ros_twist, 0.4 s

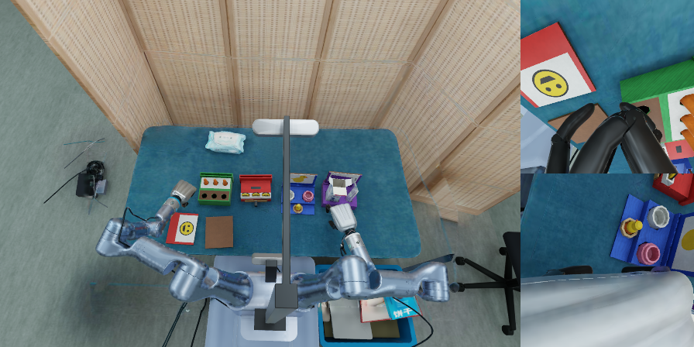R 303 -246 170, 23 44 -87, 89 27 38, 32, tips -8 96 115, -25 121 141, -25 80 84, -39 82 69, -57 80 62. L 394 368 90, -13 -28 -95, 93 -38 -1, 30, tips 27 93 115, 56 117 140, 46 80 85, 53 84 62, 67 80 48. Camera -134 30 1366, 47 1 -88, 3 -100 0

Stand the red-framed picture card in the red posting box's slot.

right_twist: {linear: {x: 0.000, y: 0.000, z: 0.000}, angular: {x: 0.00, y: 0.00, z: 0.00}}
right_gripper: {position: 0.037}
right_thumb: {thumb_x: 0.000, thumb_y: 0.000, thumb_z: 0.000}
right_index: {index_x: 0.000, index_y: 0.000, index_z: 0.000}
right_middle: {middle_x: 0.000, middle_y: 0.000, middle_z: 0.000}
right_ring: {ring_x: 0.000, ring_y: 0.000, ring_z: 0.000}
right_little: {little_x: 0.000, little_y: 0.000, little_z: 0.000}
left_twist: {linear: {x: -0.105, y: 0.042, z: -0.043}, angular: {x: 0.07, y: -0.02, z: 0.13}}
left_gripper: {position: 0.039}
left_thumb: {thumb_x: 0.002, thumb_y: -0.002, thumb_z: 0.003}
left_index: {index_x: 0.000, index_y: 0.004, index_z: 0.001}
left_middle: {middle_x: 0.000, middle_y: 0.000, middle_z: 0.000}
left_ring: {ring_x: 0.000, ring_y: 0.000, ring_z: 0.000}
left_little: {little_x: 0.000, little_y: 0.000, little_z: 0.000}
